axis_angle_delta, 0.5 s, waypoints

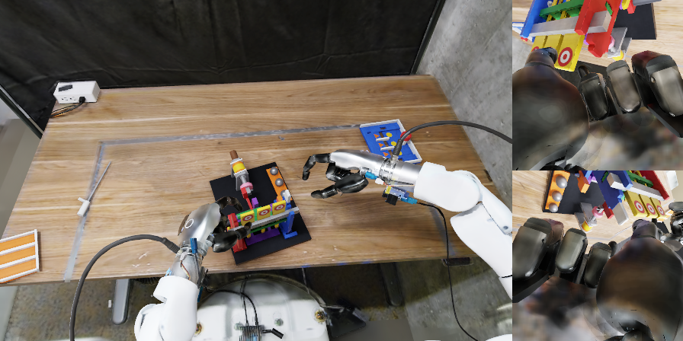R 405 -127 235, -16 73 -66, -98 -21 0, 36, tips -20 -143 240, -19 -188 241, 3 -143 142, 23 -147 143, 40 -148 124. L 364 34 186, 30 -69 -66, 92 39 1, 35, tips -45 144 233, -44 188 232, -19 151 138, 1 153 133, 18 163 120. Camera 34 36 875, 55 -5 -83, -10 -100 0

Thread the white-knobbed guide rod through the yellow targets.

right position: -1.4 -2.0 -4.6; rotation: 0.56 0.33 -0.76 11.4; gripper: 3.8; thumb: 0.0 -0.1 0.0; index: 0.0 0.0 0.0; middle: 0.0 0.0 0.0; ring: 0.0 0.0 0.0
left position: -0.6 4.7 2.2; rotation: 0.23 0.22 0.95 2.3; gripper: 3.7; thumb: 0.0 0.1 0.0; index: 0.0 -0.1 0.0; middle: 0.0 0.0 0.0
